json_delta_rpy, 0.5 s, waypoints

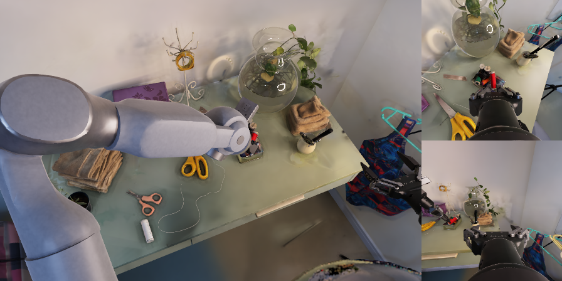R 422 -341 129, 93 26 -26, 27 -96 0, 102. L 513 -28 47, 40 -30 -87, -60 -80 0, 17. Camera 38 94 846, 52 -2 -85, -3 -100 0

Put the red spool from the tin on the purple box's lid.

{"left": {"position": {"x": -7.1, "y": 5.9, "z": 37.2}, "rotation": {"roll": 0.0, "pitch": -0.2, "yaw": 0.0}, "grip": 0.00}}
